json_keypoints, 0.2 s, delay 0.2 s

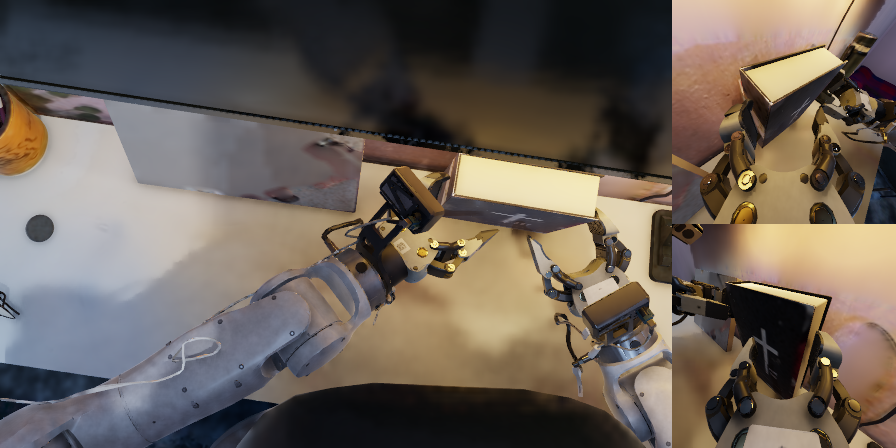R 395 -227 194, 80 55 22, 53 -83 17, 74. L 402 -110 209, 63 -76 -17, -74 -65 17, 75. Camera 196 32 1031, 21 2 -98, 8 -100 0
{"right": {"points": [298.5, -293.4, 167.0, 369.8, -187.6, 185.7, 419.7, -266.2, 201.8]}, "left": {"points": [326.0, -19.2, 228.7, 366.8, -141.0, 216.8, 436.6, -79.2, 200.3]}}

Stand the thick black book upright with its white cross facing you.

{"right": {"points": [296.1, -284.1, 154.4, 364.8, -177.9, 175.4, 414.5, -251.2, 190.7]}, "left": {"points": [317.9, -27.6, 221.4, 356.1, -149.6, 211.4, 424.7, -93.5, 195.5]}}
